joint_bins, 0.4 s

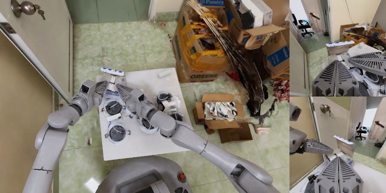R joints -35 -32 -41 -93 39 -16 -14, 686 -53 94, 86 35 -37, 38 -93 0, 0. L joints 10 28 47 -69 -32 27 -23, 722 2 98, 57 -61 -56, -73 -68 0, 0. Base. Camera 328 39 917, 30 -22 -93, -36 -93 11

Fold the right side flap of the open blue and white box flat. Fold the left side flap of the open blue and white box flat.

130 132 126 136 125 132 130 0 129 126 129 130 129 126 129 0 128 128 128
